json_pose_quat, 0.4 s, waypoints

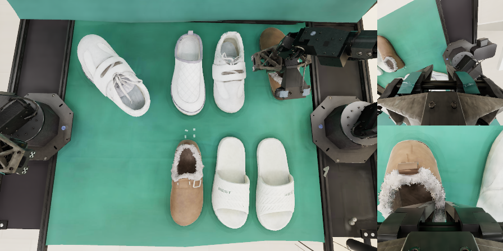R 183 -239 62, 15 3 -99, -11 99 1, 10. L -100 364 248, 1 -1 -100, 32 95 0, 37. Camera -149 10 767, 21 0 -98, 1 -100 0
{"right": {"position": [0.183, -0.239, 0.062], "rotation": [0.076, -0.053, 0.996, 0.009], "gripper": 0.010}, "left": {"position": [-0.100, 0.364, 0.248], "rotation": [0.003, 0.162, 0.987, -0.002], "gripper": 0.037}}

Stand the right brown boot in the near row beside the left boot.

{"right": {"position": [0.181, -0.242, 0.078], "rotation": [0.074, -0.053, 0.996, 0.004], "gripper": 0.000}, "left": {"rotation": [0.003, 0.161, 0.987, -0.003], "gripper": 0.038}}
